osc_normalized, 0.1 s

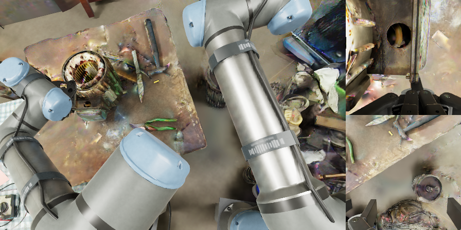R 549 -28 362, 7 25 -97, 99 -12 4, 87. L 309 475 153, 0 0 -100, -98 -19 0, 0. Camera 81 -15 975, 29 12 -95, 14 -99 -8

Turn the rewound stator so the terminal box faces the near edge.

[0.000, 0.000, 0.000, 0.000, 0.000, 0.000, -1.00, -0.004, -0.020, 0.002, -0.002, -0.001, 0.027, 1.00]
